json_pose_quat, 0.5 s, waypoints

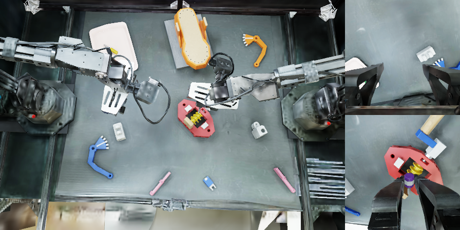R -8 -70 118, 17 24 -96, -16 -95 -27, 13. L -13 164 172, 0 -9 -100, -97 26 -2, 65. Camera -284 22 937, 28 0 -96, 2 -100 1
{"right": {"position": [-0.008, -0.070, 0.118], "rotation": [0.130, -0.985, 0.090, -0.072], "gripper": 0.013}, "left": {"position": [-0.013, 0.164, 0.172], "rotation": [0.027, 0.609, -0.792, 0.034], "gripper": 0.065}}

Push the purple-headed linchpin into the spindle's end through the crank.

{"right": {"position": [0.052, -0.150, 0.102], "rotation": [0.184, -0.928, 0.321, -0.042], "gripper": 0.000}, "left": {"position": [-0.046, 0.017, 0.132], "rotation": [-0.009, 0.420, -0.907, -0.012]}}
